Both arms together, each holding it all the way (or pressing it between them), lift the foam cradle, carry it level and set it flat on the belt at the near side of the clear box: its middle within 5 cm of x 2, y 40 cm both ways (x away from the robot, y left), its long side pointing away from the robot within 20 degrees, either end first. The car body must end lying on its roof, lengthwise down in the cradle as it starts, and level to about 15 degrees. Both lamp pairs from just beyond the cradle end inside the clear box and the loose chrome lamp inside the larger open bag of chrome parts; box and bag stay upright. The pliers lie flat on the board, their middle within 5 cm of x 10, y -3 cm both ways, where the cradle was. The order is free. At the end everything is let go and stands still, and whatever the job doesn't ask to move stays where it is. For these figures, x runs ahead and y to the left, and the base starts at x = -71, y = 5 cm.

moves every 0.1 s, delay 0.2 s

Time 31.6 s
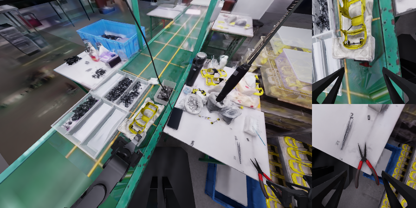C559 R639637224501588547600501496083e617536156 L468630265499588548578531445093e410589189

R505504489497502499500
R505505488497502499500
R503503491
R501502493
R500501497
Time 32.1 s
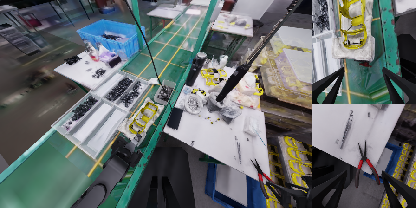C559 R640639223502589545600500495083e616537156 L468630265499588548578531445093e410589189

R501501498
hold
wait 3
R500509505500501500500
R501518510500502500500
R500522515501503501500
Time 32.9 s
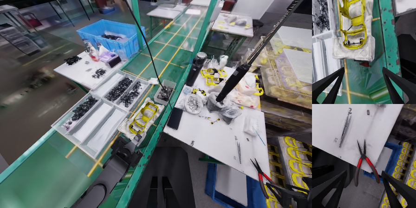C559 R641639222503589545600499494084e616539156 L468630265499588548578531445093e410589189

R498522516
R499518511
R499515509
R500510508
R500508508
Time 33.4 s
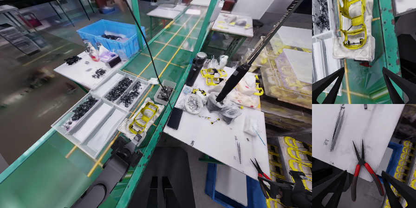C559 R641648226504589545599500490084e616546159 L468630265499588548578531445093e410589189

R500504507500500500460
R500502506500500500460
R498500506501499501460
R497500506501499501460
R497501505501499501461
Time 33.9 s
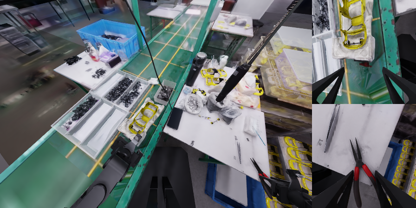C559 R642650227506589545599499489039e617549160 L468630265499588548578531445093e410589189

R497501505501499501462
R497501505500499501462
R497501504
R498494504
R498486503
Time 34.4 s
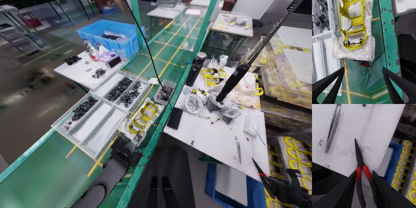C559 R642650227505589545599500489038e617548160 L468630265499588548578531445093e410589189

R498472503
R498459503
R499469501
R498484503e496493494
R498494504e496500497
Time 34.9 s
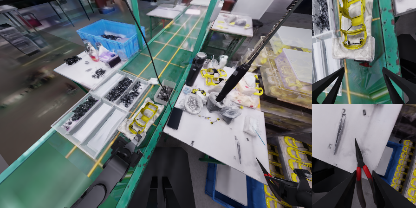C559 R641641227504590544599501489038e617543158 L468630265499588548578531445093e410589189

R501494505
R500495503
R500495503
R499496502
R499498500
